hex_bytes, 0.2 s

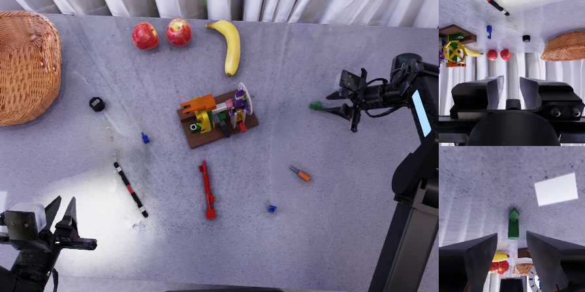R 295 731 380, -66 71 23, -31 2 -95, 35. L -292 575 90, 6 41 91, -100 0 6, 25. Camera 766, 0 94 34, 100 0 0

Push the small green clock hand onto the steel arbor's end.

7F97FA7FA80080080094E800800800800800800B3B
